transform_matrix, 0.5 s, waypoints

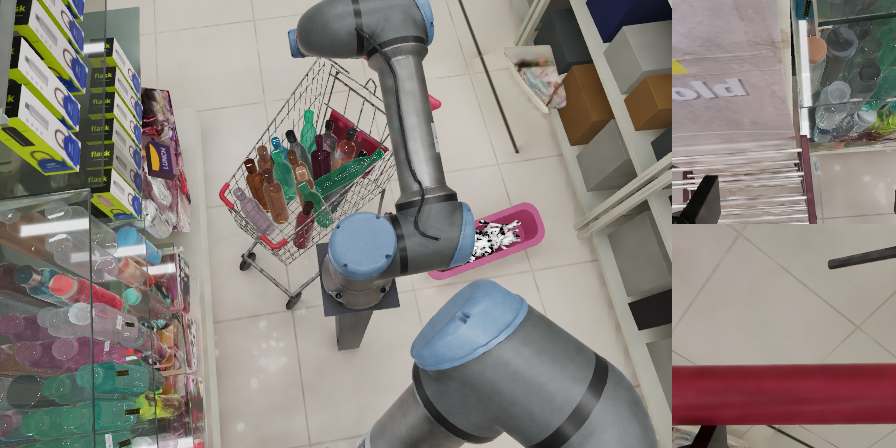R -156 -1062 -235, -24 -20 -95, 67 -75 -1, 87. L 371 303 436, 48 0 -88, -3 -100 -2, 88. Camera 78 -1 1015, -5 -35 -94, -99 13 0
right matrix: 0.708 0.666 -0.237 -0.156 0.636 -0.746 -0.197 -1.062 -0.308 -0.011 -0.951 -0.235; gripper: 0.087
left matrix: 0.876 -0.032 0.482 0.371 -0.036 -0.999 0.000 0.303 0.482 -0.017 -0.876 0.436; gripper: 0.088

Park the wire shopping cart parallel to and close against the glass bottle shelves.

right matrix: 0.685 0.695 -0.219 -0.122 0.665 -0.719 -0.205 -1.052 -0.300 -0.005 -0.954 -0.232; gripper: 0.088
